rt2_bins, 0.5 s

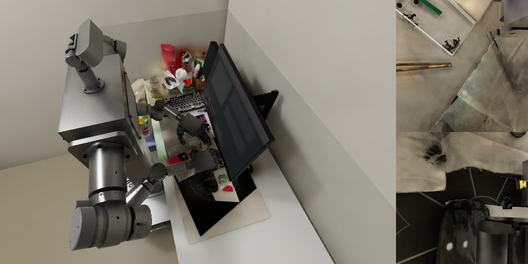R 353 -112 33, 8 23 -97, -89 45 4, 85, tips -59 -45 148, -85 -143 146, -60 -162 144, -6 -90 64. L 320 31 28, -22 -13 -97, 90 -42 -14, 97, tips -59 61 142, -81 169 130, -59 194 128, -11 105 32. Camera 181 -537 973, 16 55 -82, 96 -28 0

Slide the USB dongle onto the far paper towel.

0 128 132 131 128 128 128 76 128 128 128 128 128 128 128 128 128 128 128 128 128 128 128 128 128 128 59 128 128 128 128 128 128 128 128 128 128 128 128
